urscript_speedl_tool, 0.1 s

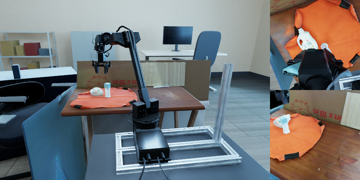R -169 189 915, -1 100 0, 99 1 -17, 37. Camera 316, 0 30 95, 100 -1 0

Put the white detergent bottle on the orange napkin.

speedl(in_tool([0.035, -0.032, 0.034, -0.01, -0.01, -0.10]), a=5)
rq_move(105)
